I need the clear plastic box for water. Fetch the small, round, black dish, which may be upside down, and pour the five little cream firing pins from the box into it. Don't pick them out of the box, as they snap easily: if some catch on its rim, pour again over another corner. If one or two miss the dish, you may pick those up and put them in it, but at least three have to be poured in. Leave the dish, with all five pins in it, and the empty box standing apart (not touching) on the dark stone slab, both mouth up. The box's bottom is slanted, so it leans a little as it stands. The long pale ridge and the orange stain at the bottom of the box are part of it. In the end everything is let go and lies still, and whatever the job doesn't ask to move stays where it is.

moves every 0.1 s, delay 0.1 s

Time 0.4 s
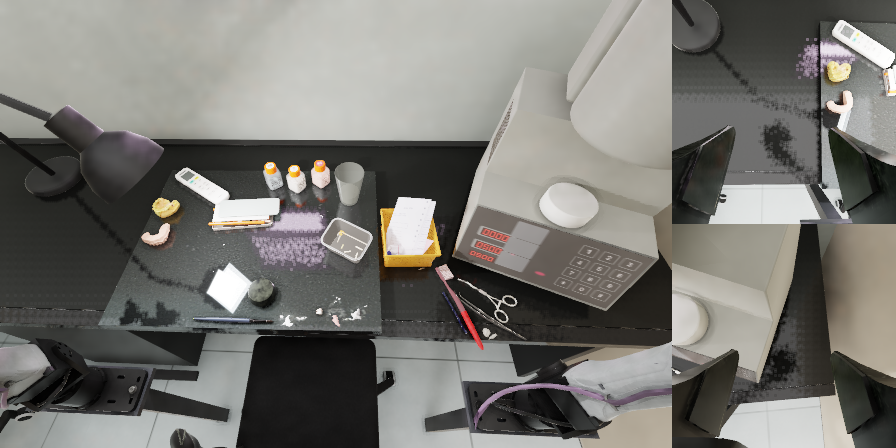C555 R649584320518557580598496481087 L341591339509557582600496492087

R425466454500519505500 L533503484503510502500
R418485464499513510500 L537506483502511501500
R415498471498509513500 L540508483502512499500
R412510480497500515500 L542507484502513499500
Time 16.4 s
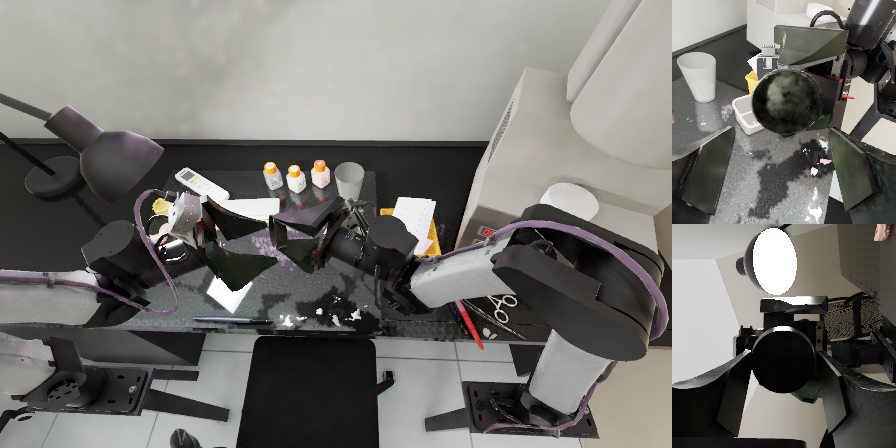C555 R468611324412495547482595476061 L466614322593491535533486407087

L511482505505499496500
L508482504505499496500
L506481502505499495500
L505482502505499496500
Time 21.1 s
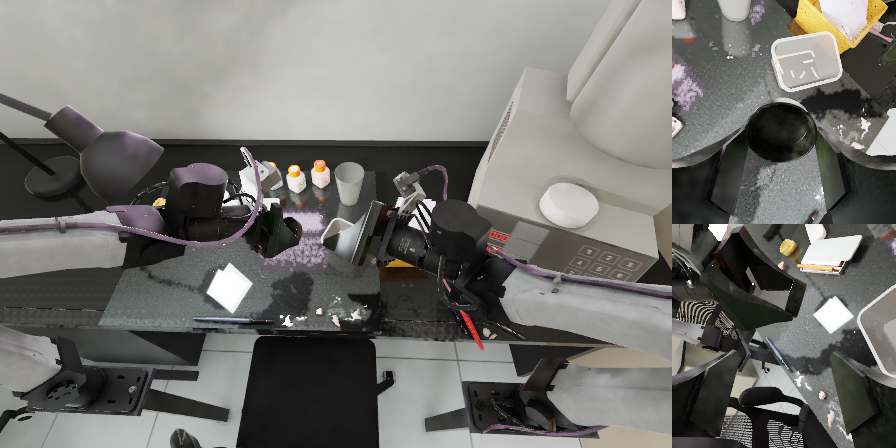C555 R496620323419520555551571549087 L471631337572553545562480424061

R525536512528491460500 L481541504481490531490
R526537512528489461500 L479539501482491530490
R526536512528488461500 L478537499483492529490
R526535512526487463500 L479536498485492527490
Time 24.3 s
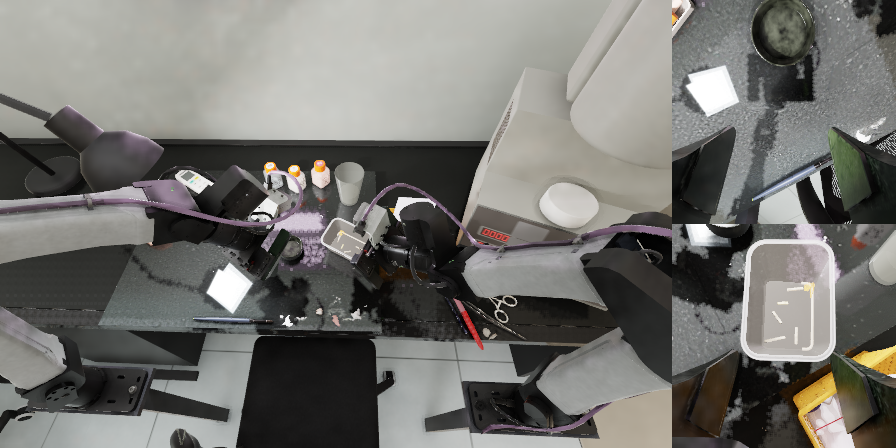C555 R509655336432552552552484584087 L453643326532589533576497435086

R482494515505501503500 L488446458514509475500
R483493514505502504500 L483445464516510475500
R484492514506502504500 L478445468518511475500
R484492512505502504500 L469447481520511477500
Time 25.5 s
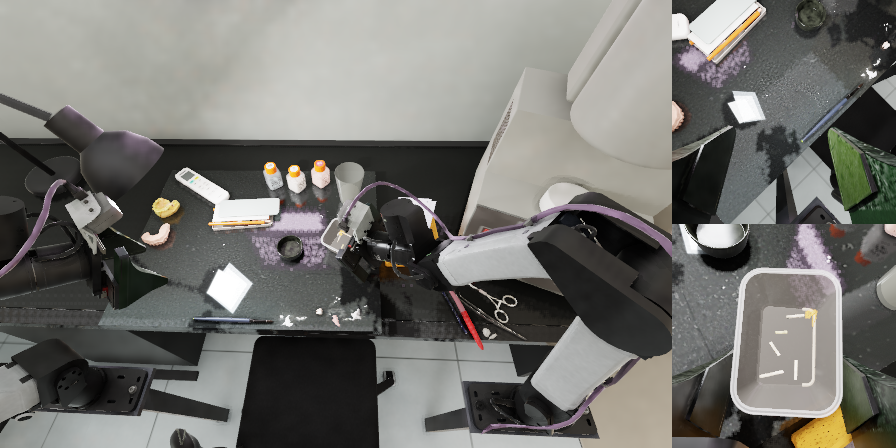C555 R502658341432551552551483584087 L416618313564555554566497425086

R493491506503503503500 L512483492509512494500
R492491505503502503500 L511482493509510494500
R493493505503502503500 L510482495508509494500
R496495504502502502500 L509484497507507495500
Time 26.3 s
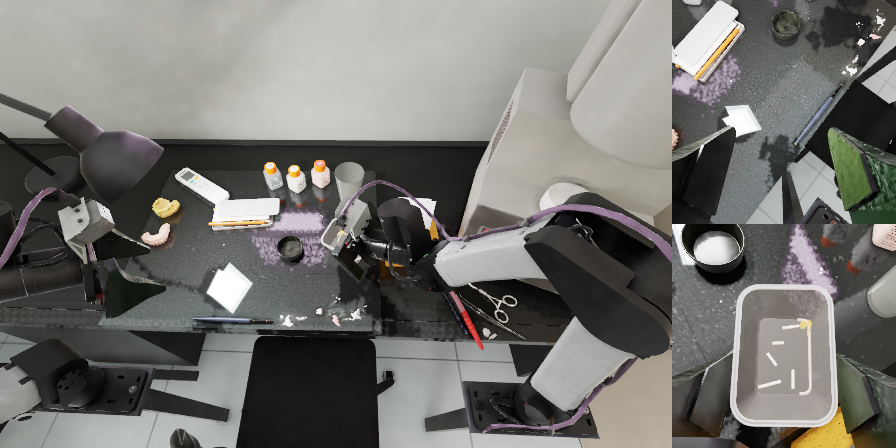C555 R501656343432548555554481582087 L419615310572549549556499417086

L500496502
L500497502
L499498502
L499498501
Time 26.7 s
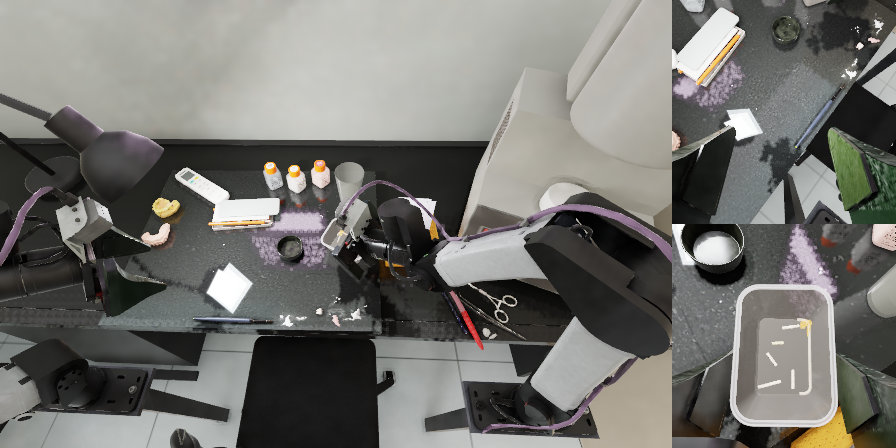C555 R501656343432548555554482582087 L419614310573548549556500417086

L499498501
hold
hold
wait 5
L500502500
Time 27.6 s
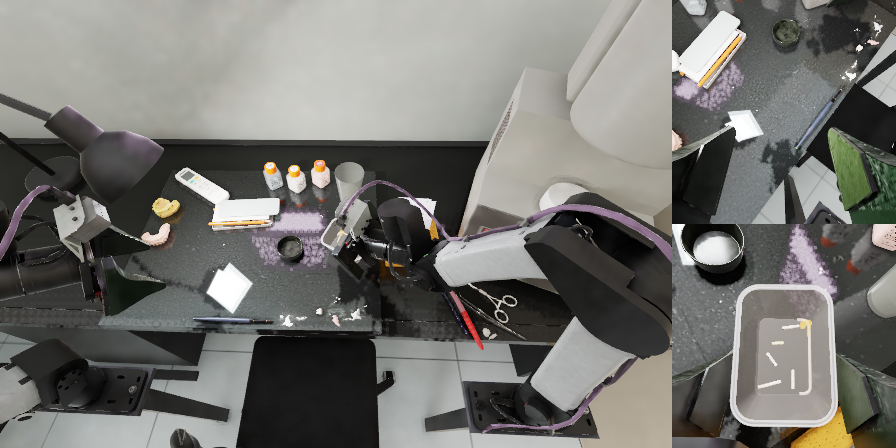C555 R501656343432548555554482582087 L419613311573547549556500417086

hold
R500500500500499500479 L499502500
R500500500500499500479 L499502500
R500500500500500500487
R500500500500500500492
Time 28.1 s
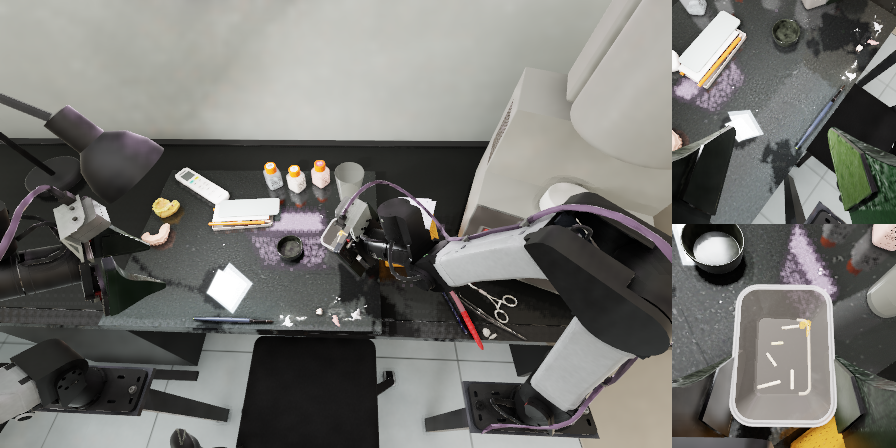C555 R501656343432548555554481582074 L419613311573547549556500417086

R501500500500500500492
R501500500500500500492
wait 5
R499484500501500499490
R498469500501500497490
R492459502504502488490
R485455503508504480490
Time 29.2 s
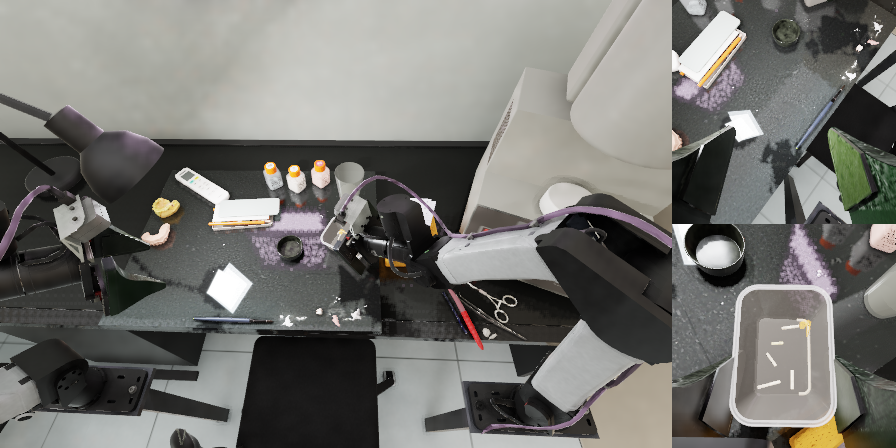C555 R500652343433549556554481582074 L419613311573547549556500417086

R484470500510504471490
R492489498509506464490
R501503499509508459490
R503512501510508456490
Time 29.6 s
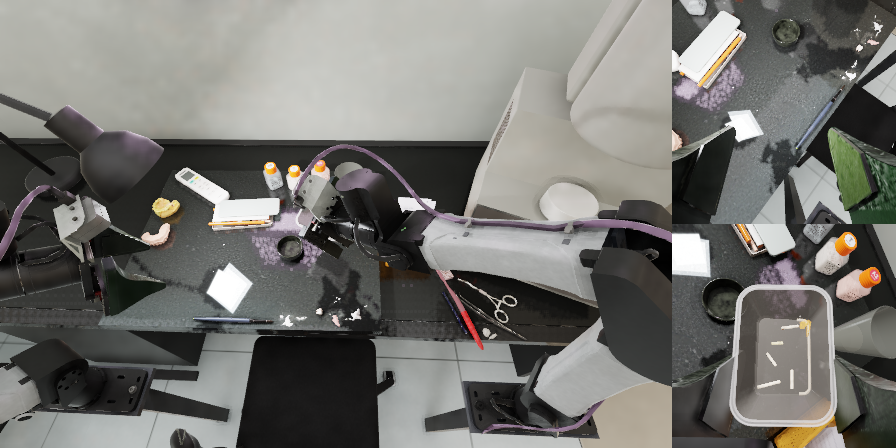C555 R489634345441551563549461578074 L419613311573547549556500417086

R503520500511507455490
R503519499512506454490
R501516500514505455490
R499512500516504456490
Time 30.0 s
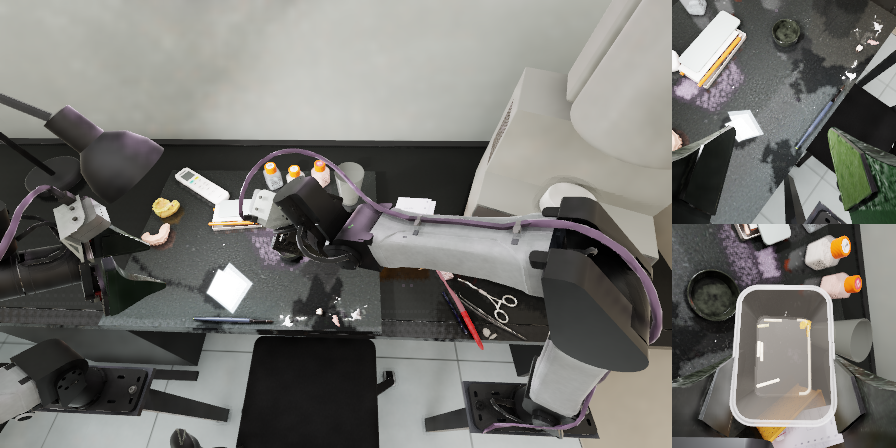C555 R482634344463560571533437570074 L419613311573547549556500417086

R501513500516503458490
R502514499515502460490
R506521500512502467490
R509526501510502473490
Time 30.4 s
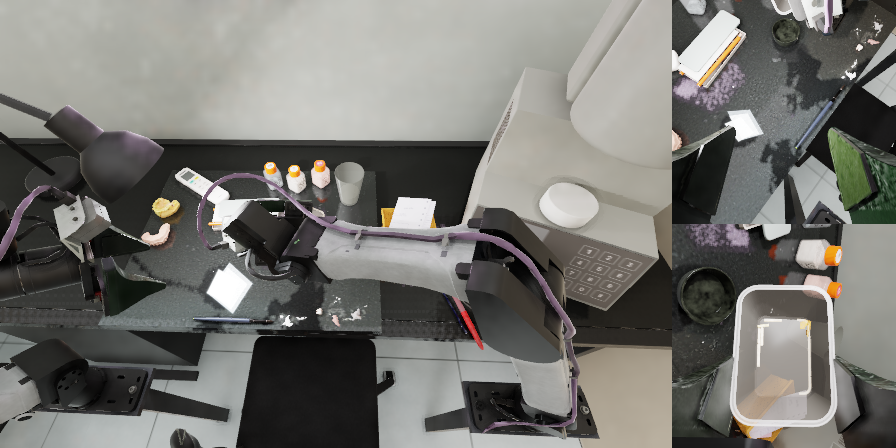C555 R477635344481557580510420559074 L419614311573548549556500417086

R512522501507503480490
R511515501505503486490
R508508500504502490490
R507507499503502492490
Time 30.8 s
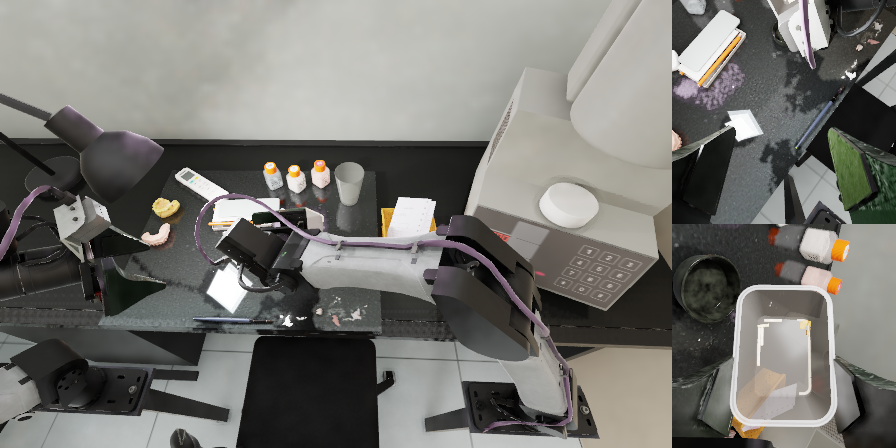C555 R478639344490555583499416555074 L419614311573548549556500417086

R506507499502502492490
R505508499502501493490
R505508498501501494490
R505508498500501495490
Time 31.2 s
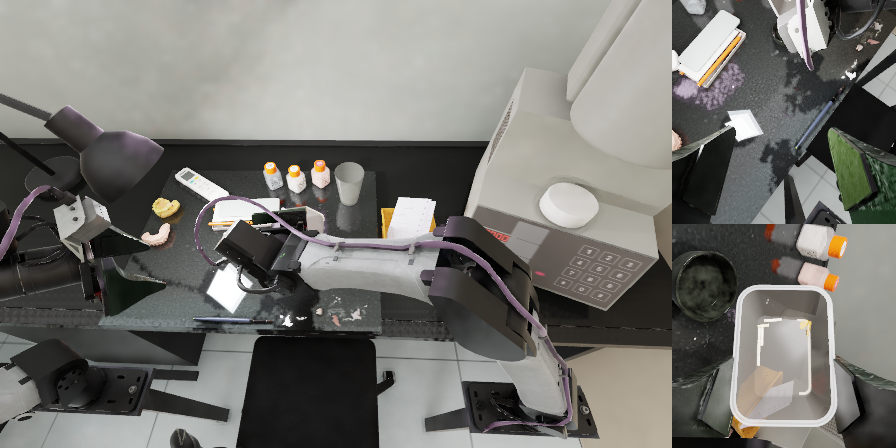C555 R478639345492553584497415553074 L419614311573548549556500417086

R504506499500501496490
R503504499
R501502500
R500499500
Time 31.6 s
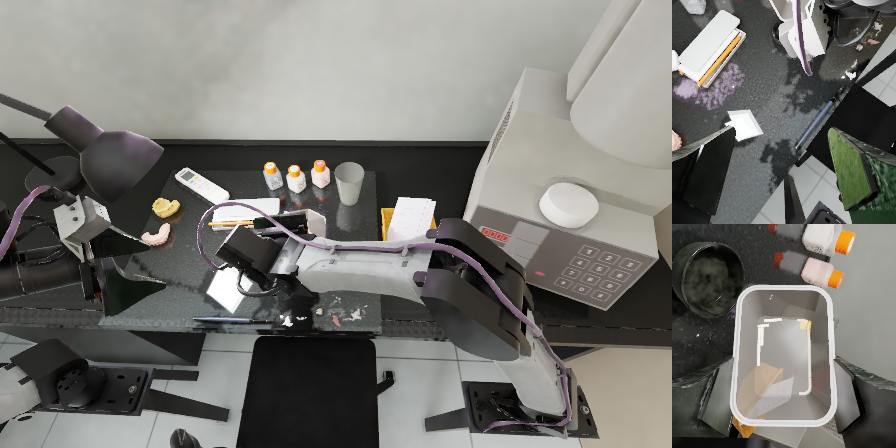C555 R479641344495553585494415553074 L419614311573548549556500417086

hold
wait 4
R500499502500498498490
R500500504500496495490
R501501506501494492490
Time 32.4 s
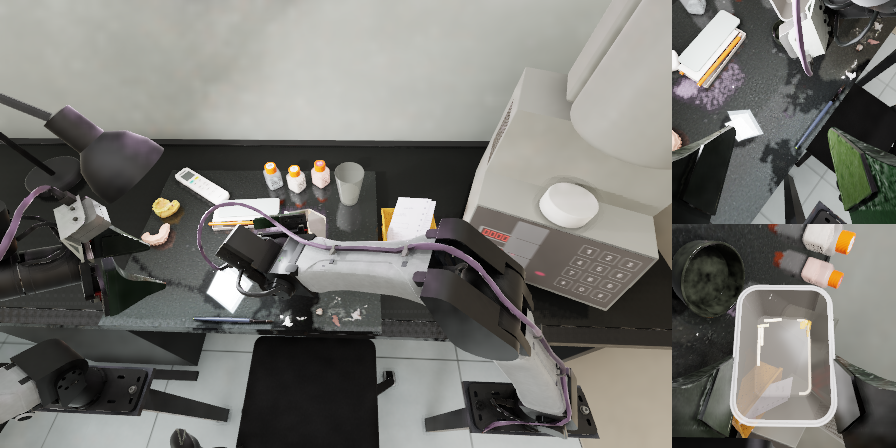C555 R479641344495553585492415553074 L419614311573548549556500417086

R501502507501493491490
R501503508501493491490
R501505509501493491490
R499506507501492489490
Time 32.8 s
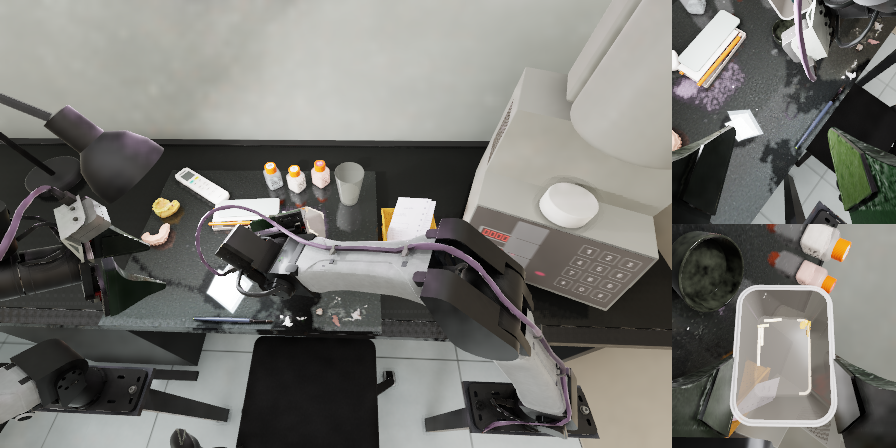C555 R479639345494553585481416551074 L419614311573548549556500417086

R498508506501491487490
R498509505500491487490
R497508505500491487490
R497506504501492489490
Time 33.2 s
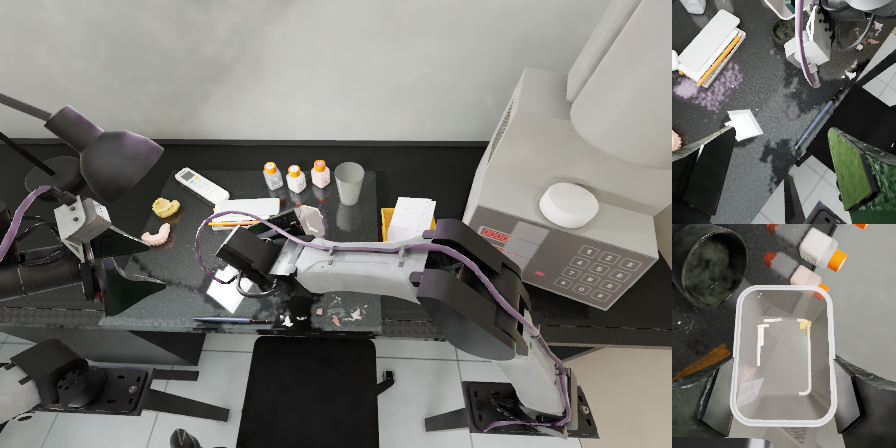C555 R478639346494553585466419548074 L419614311573548549556500417086

R496505504501493491490
R496505504501494492490
R496504504501494493490
R496503504501494493490
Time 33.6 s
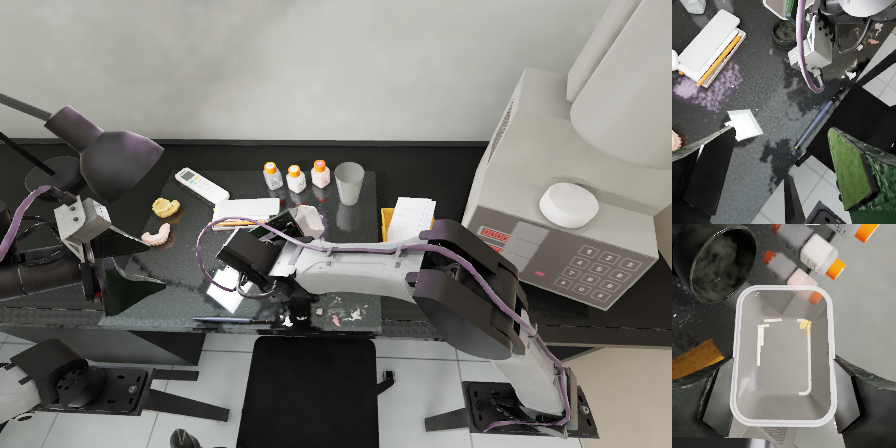C555 R478640347494553585454423545074 L419614311573548549556500417086

R495501504501494493490
R495502503501494493490
R494502503501494493490
R493501502501494493490
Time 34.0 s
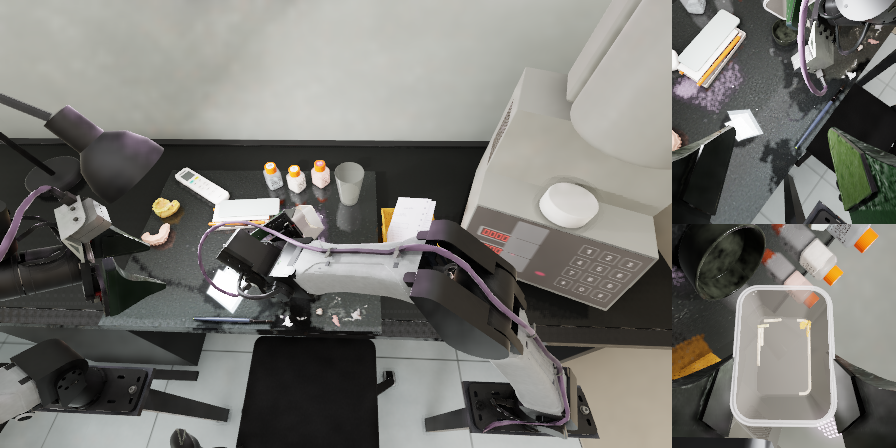C555 R477640347494553584445428542074 L419614311573548549556500417086

R492500502501493493490
R492500502501493493490
R492500501501493492490
R492501500501493492490
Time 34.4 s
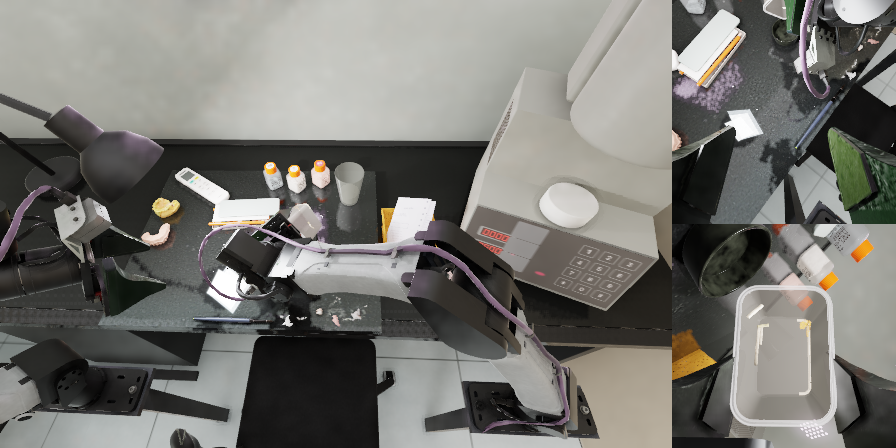C555 R476640348494553584437432538074 L419614311573548549556500417086

R492501500501493492490
R492501500501493491490
R493501500501492491490
R493501500501492490490
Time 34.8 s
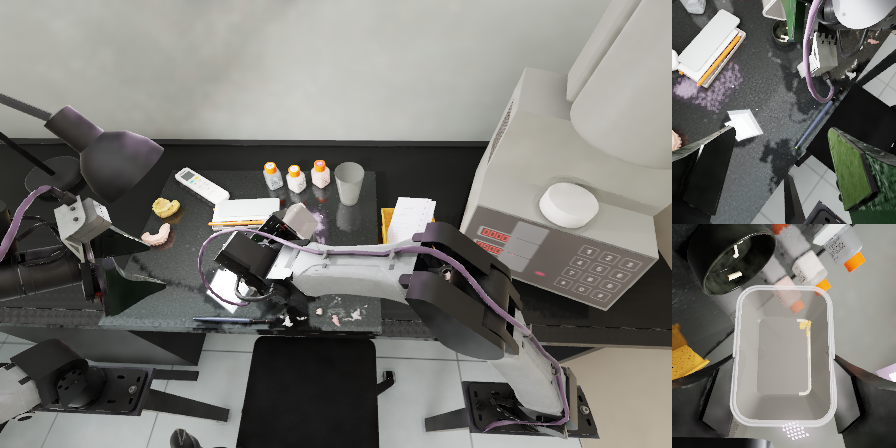C555 R474639348493553584429438533074 L419614311573548549556500417086

R494501500501492490490
R493502499501492490490
R494502499501493490490
R495503499501495493490
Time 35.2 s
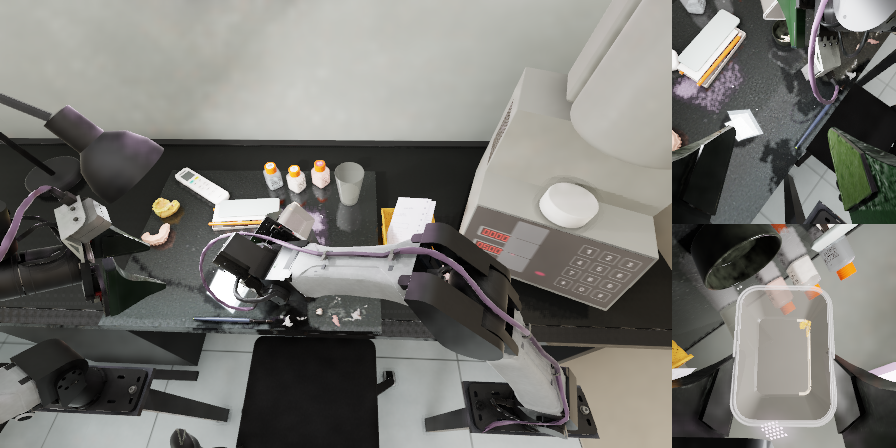C555 R473638348493554584421446528074 L419614311573548549556500417086

R496503500501497496490
R498503501
R498502501
R498501501
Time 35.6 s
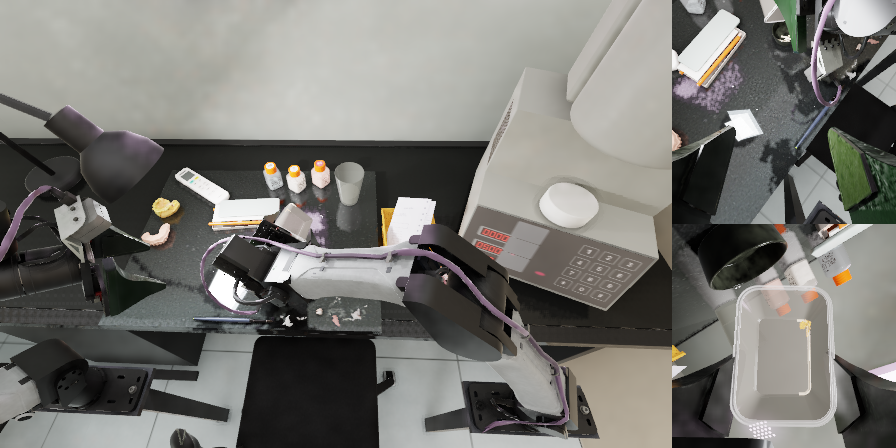C555 R472639347492554584417450525074 L419614311573548549556500417086

R498502501
R499501501
hold
hold
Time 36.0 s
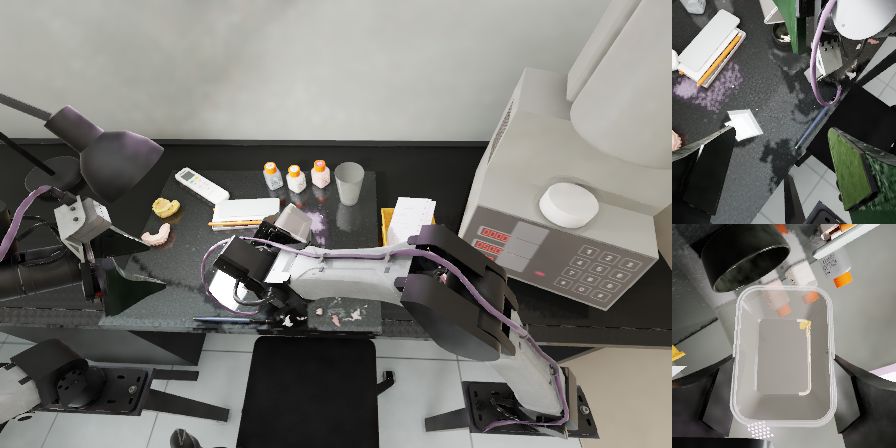C555 R472639348493554584417450524074 L419614311573548549556500417086

hold
hold
hold
hold
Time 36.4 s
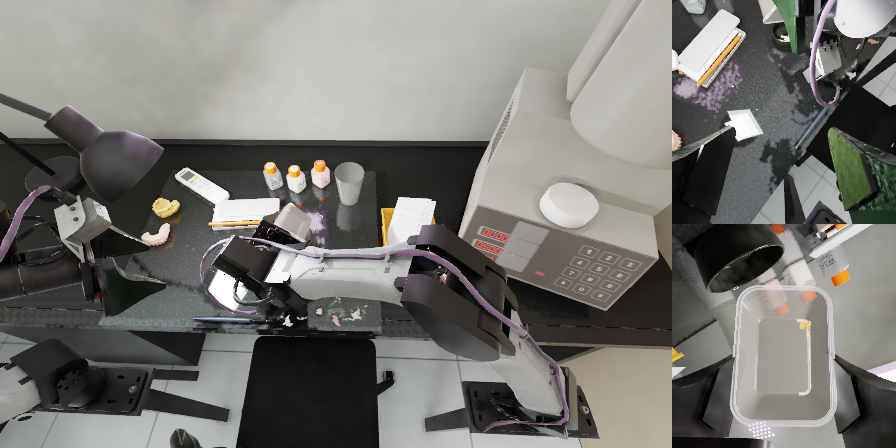C555 R471639348492553584417449524074 L419614311573548549556500417086

hold
R504486499498501504490
R507471498497502507490
R515469496493506519490
R523467494489509530490
R528471492486512540490
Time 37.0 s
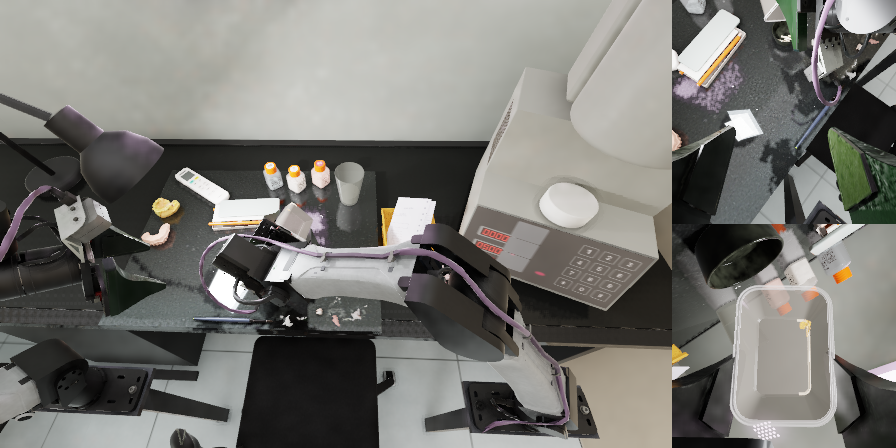C555 R473637347491554583421445527074 L419614311573548549556500417086

R530481493483513543490
R527492494482514546490
R523498493481514547490
R518499491481513548490
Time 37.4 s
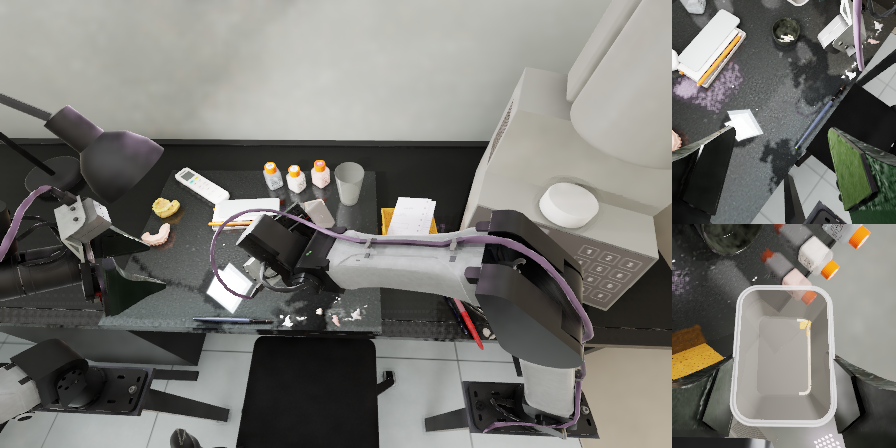C555 R484634345482560578448427545074 L419614311573548549556500417086

R513496491481513550490
R510494492481512550490
R507494492480512551490
R503495492480511550490
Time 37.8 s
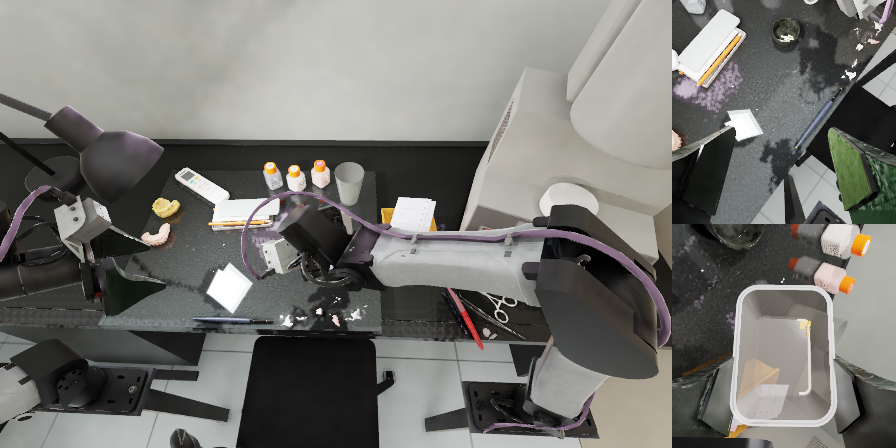C555 R493639342470564571486423563074 L419614311573548549556500417086

R500495491480509549490
R496495491481507546490
R494493491482506544490
R491491491483505542490
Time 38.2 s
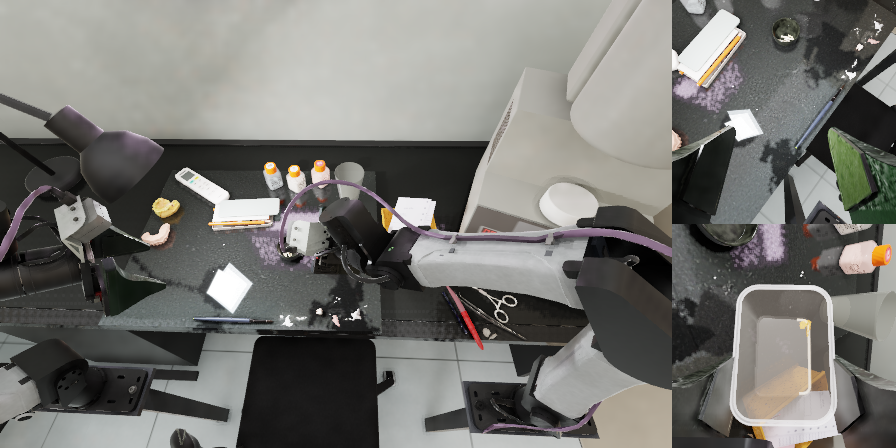C555 R499645340458563565522437575074 L419614311573548549556500417086

R489490492484504540490
R488491492486502537490
R488491493487501535490
R488494493490500531490
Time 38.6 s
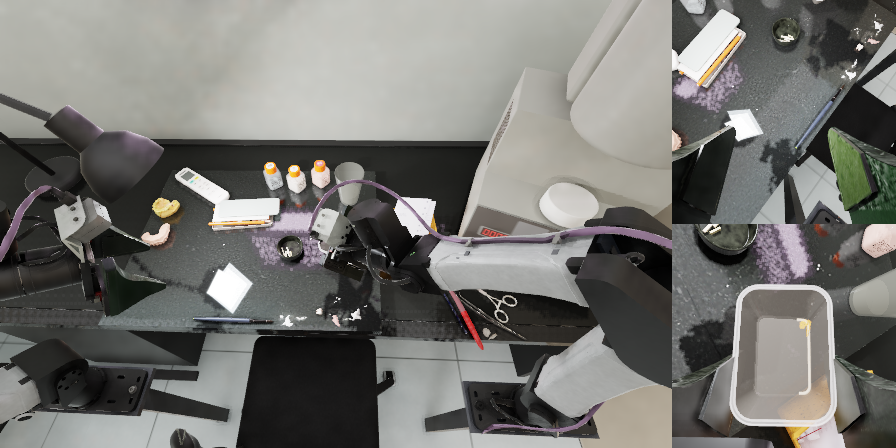C555 R501651338447559560544459580074 L419614311573548549556500417086

R487496495492499528490
R486499496495498523490
R487504497496497518490
R488505497497496513490
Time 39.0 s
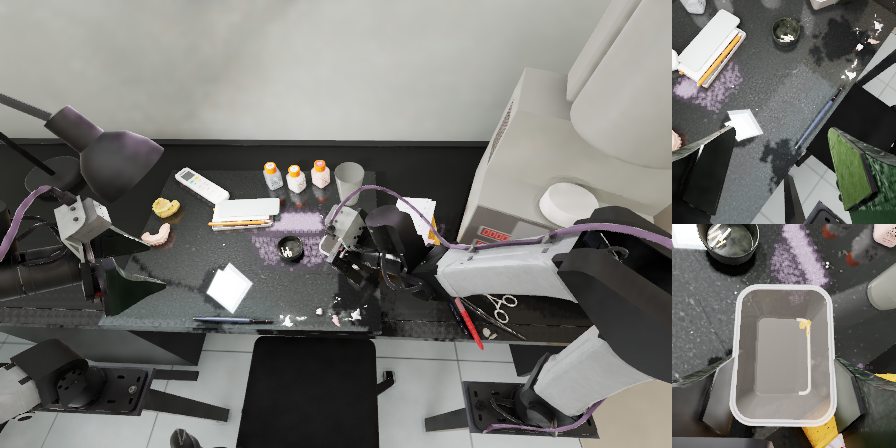C555 R500654337438553558554474580074 L419614311573548549556500417086

R490503497498496511490
R492501496498496508490
R495500495497496506490
R497500494497496505490
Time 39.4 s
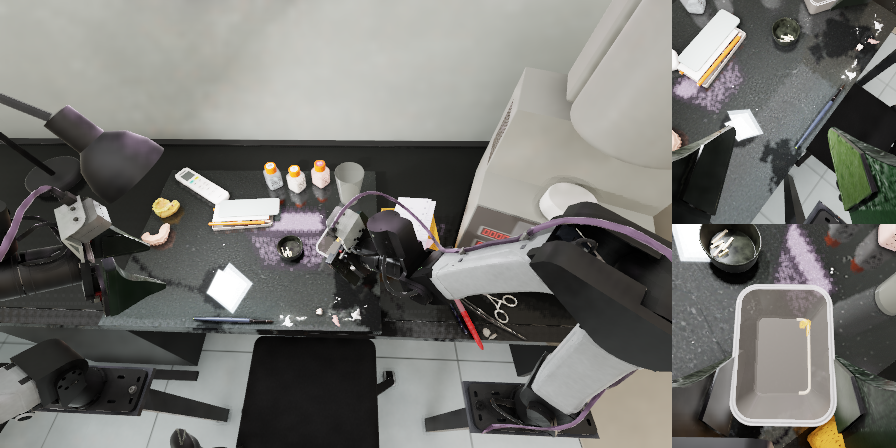C555 R498656338435549559555477580074 L419614311573548549556500417086

R497500494497496505490
R497500494497496505490
R497500494497496505490
R497500494497497504490
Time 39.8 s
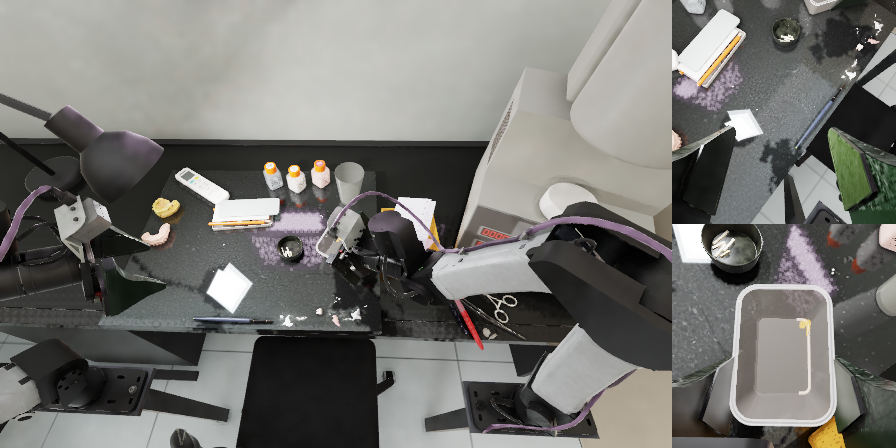C555 R498656338434548558555478581074 L419614311573548549556500417086

R497499495498497503490
R497500496498498502490
R499500498
hold
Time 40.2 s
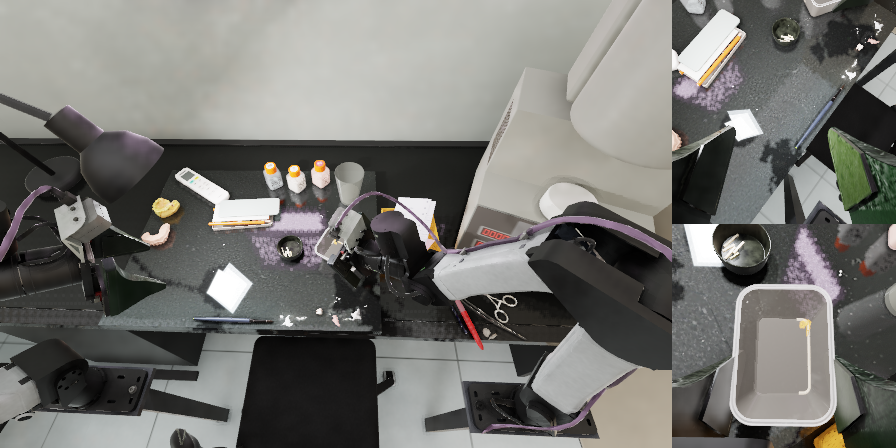C555 R497656337431547555553481583074 L419614311573548549556500417086

hold
hold
R501500501500501499514
R501500501501501499514
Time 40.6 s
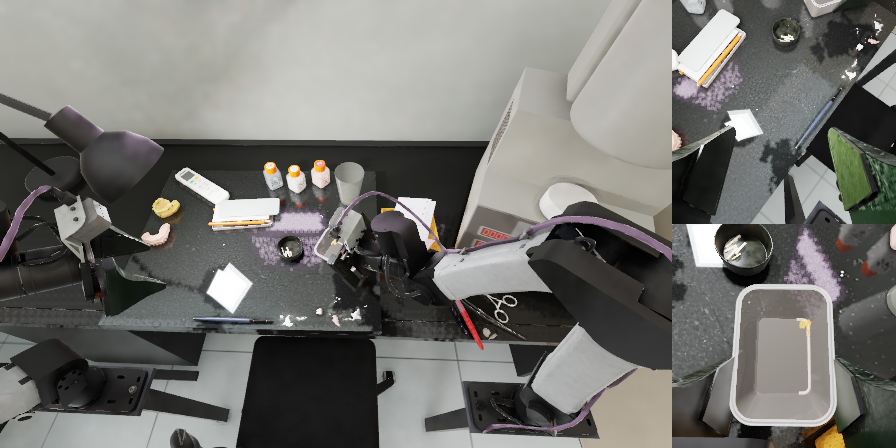C555 R497656336431547555553482583075 L419614311573548549556500417086

R508494495501500499511
R516488489
R524475482
R527459479
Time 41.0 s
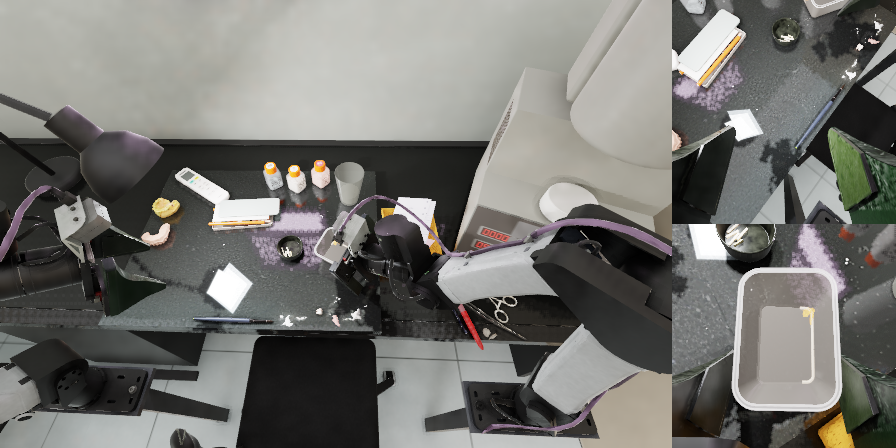C555 R500657334432549554553482583087 L419614311573548549556500417086

R524453479
R522458478
R518471480498499496500
R515480481496499495500
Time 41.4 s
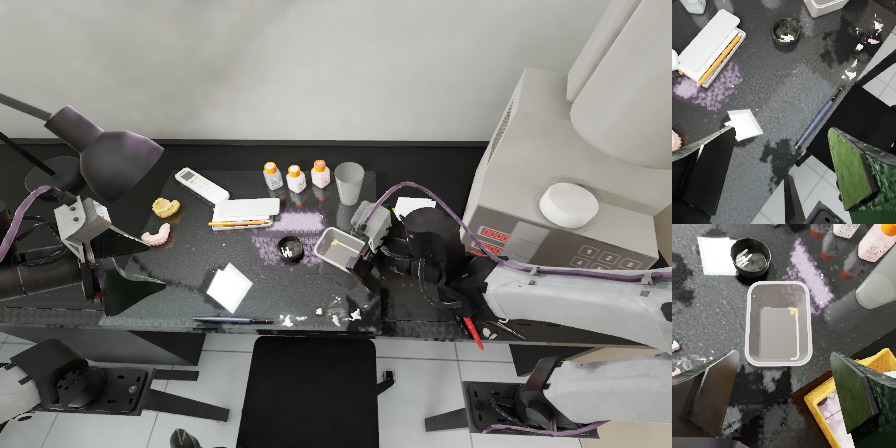C555 R506640329430542557555481581087 L419614311573548549556500417086

R510490487496499495500
R505493492497499496500
R501492497
R498489499
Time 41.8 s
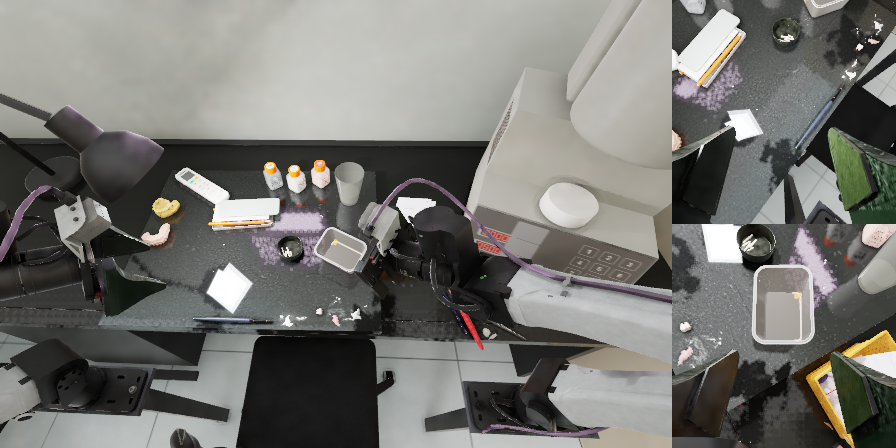C555 R510639325432548555554482582087 L419614311573548549556500417086

R497486500
R496485501
R497486501
R499490501
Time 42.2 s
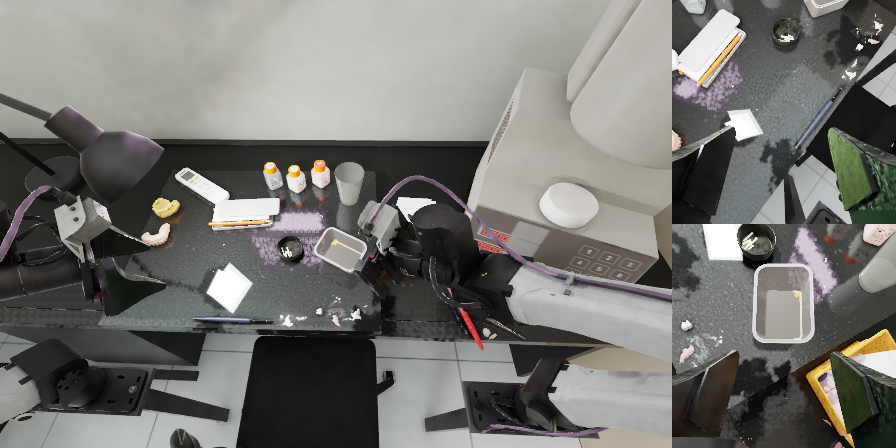C555 R510638325432548555554482582087 L419614311573548549556500417086

R500497500
hold
hold
hold
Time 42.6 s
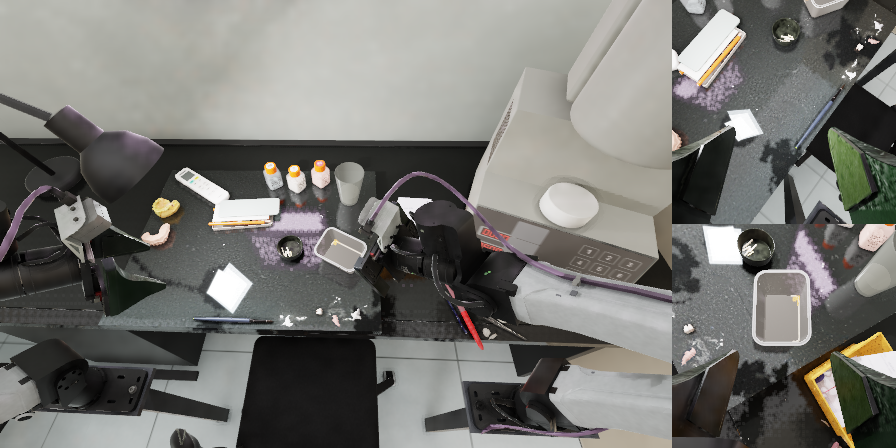C555 R510636325431548555554482582087 L419614311573548549556500417086

hold
hold
hold
hold
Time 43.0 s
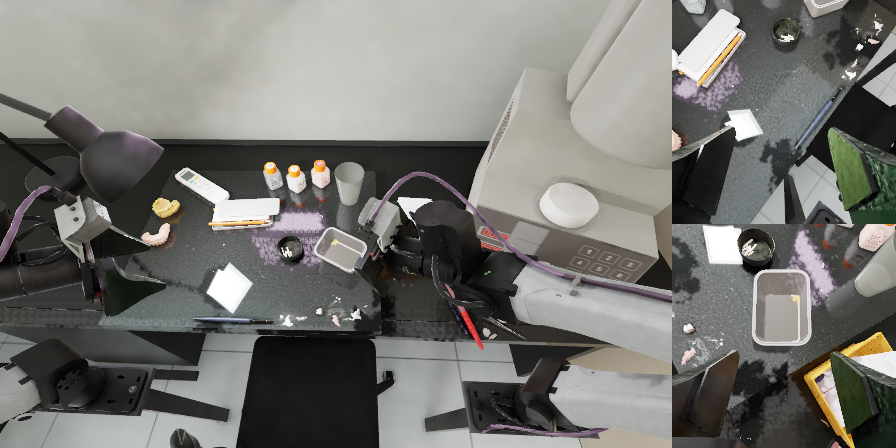C555 R510636325431548555554482582087 L419614311573548549556500417086

hold
hold
hold
hold
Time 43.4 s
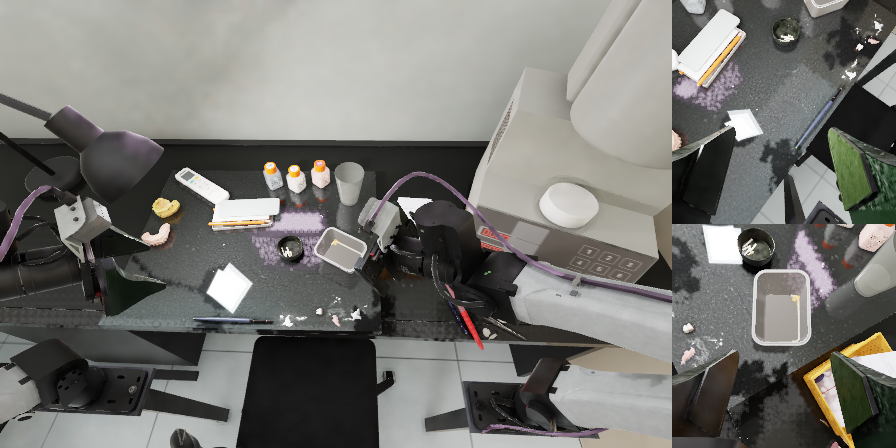C555 R510636325431548555554482582087 L419614311573548549556500417086

hold
hold
hold
hold
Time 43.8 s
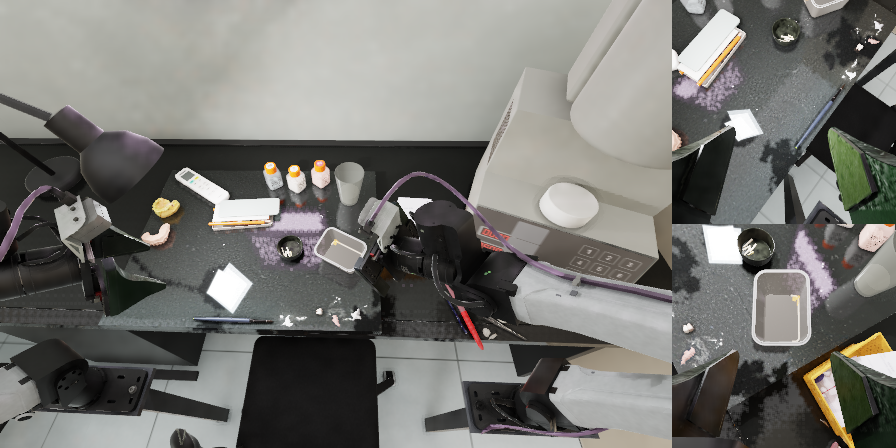C555 R510636325431548555554482582087 L419614311573548549556500417086

done
